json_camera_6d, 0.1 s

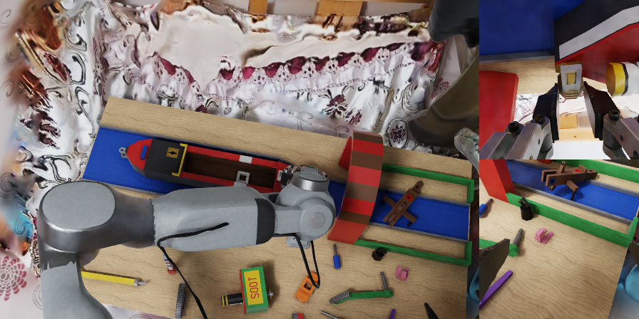R 390 255 1042, -21 -50 84, 97 -22 11, 100. L 139 19 1192, 12 -24 96, -98 -18 8, 22. Camera 1290, 0 -40 -92
{"right": {"position": [0.390, 0.255, 1.042], "rotation": [-0.131, -0.837, -0.531, 0.969, -0.222, 0.110], "gripper": 0.100}, "left": {"position": [0.139, 0.019, 1.192], "rotation": [-0.156, 0.954, 0.255, -0.980, -0.182, 0.081], "gripper": 0.022}}

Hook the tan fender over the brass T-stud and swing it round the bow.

{"right": {"position": [0.390, 0.255, 1.042], "rotation": [-0.131, -0.837, -0.531, 0.969, -0.222, 0.110], "gripper": 0.100}, "left": {"position": [0.139, 0.020, 1.196], "rotation": [-0.156, 0.954, 0.256, -0.980, -0.181, 0.080], "gripper": 0.000}}
